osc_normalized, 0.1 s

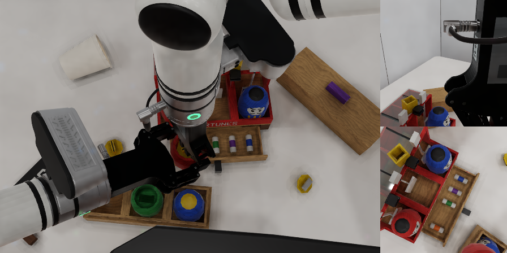R 291 6 207, 0 -1 -100, -90 -44 0, 5. L 292 7 193, 38 -81 -44, -90 -43 0, 52. Camera 105 21 764, 36 -3 -93, -8 -100 0

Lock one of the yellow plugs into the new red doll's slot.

[-0.001, -0.003, -0.002, -0.001, 0.001, 0.008, 1.00, 0.000, 0.000, 0.000, 0.000, 0.000, 0.000, 0.67]
